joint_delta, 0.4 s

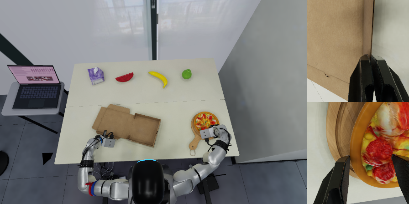R joints -51 -69 28 66 -29 -49 61, 275 -398 42, 24 -4 -97, 96 16 23, 45. L joints -16 72 -6 5 22 -18 -60, 299 268 40, 44 -17 -88, -82 31 -47, 3. Camera 27 -24 1062, 43 -2 -90, -8 -100 -2

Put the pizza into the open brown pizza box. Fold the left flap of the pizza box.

R507475479464534509552455 L336486391538477519296497
